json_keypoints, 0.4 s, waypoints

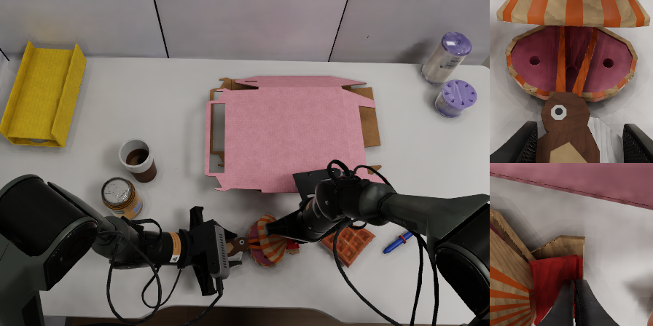R 222 -105 27, -4 18 -98, 18 -97 -19, 0. L 193 22 28, 13 -75 -65, -98 -19 2, 48. Camera 10 5 863, 40 -1 -91, 0 -100 1
{"right": {"points": [226.6, -127.4, 145.1, 220.5, -95.6, 29.1, 224.1, -114.9, 25.3]}, "left": {"points": [177.5, 112.4, 105.9, 159.4, 15.8, 29.0, 226.6, 28.8, 27.4]}}

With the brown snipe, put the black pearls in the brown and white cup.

{"right": {"points": [226.2, -124.5, 151.4, 220.3, -94.5, 35.0, 224.0, -113.8, 31.5]}, "left": {"points": [177.5, 112.4, 105.2, 160.2, 16.1, 28.2, 225.6, 28.6, 26.6]}}
